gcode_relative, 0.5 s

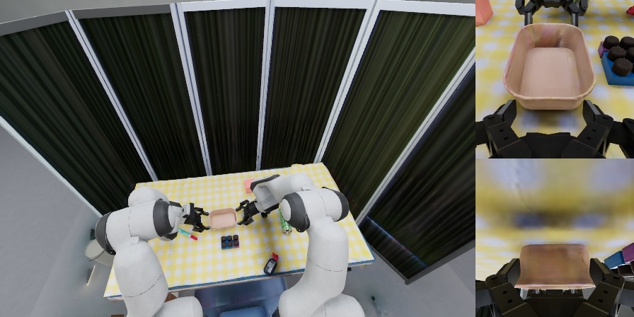R 506 -14 38, -7 79 -61, -100 -8 0, 80. L 492 164 39, 7 -79 -61, -100 -9 0, 80. Camera -71 -7 1138, 70 -2 -72, -7 -100 -3

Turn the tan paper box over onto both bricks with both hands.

T1 G91 G1 X-1.1 Y4.2 Z3.9 A0.0 B0.0 C0.0 S80.0
T2 G91 G1 X-0.4 Y-5.2 Z3.6 A0.0 B0.1 C-0.3 S79.6
